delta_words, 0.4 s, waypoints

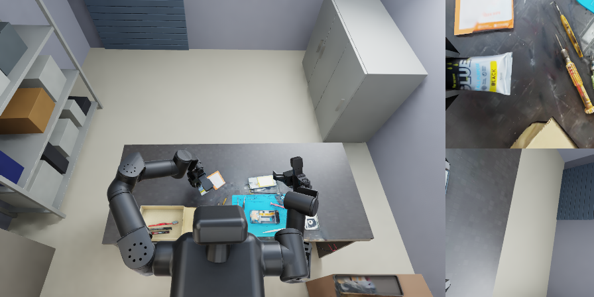R 321 1110 592, -23 57 79, 96 -1 29, 107. L -117 1248 574, 0 100 0, -80 0 -60, 35. Camera 1329, 1 84 54, 100 -2 0

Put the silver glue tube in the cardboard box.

L left 85 up 13 near 83 ccw 27 close 35
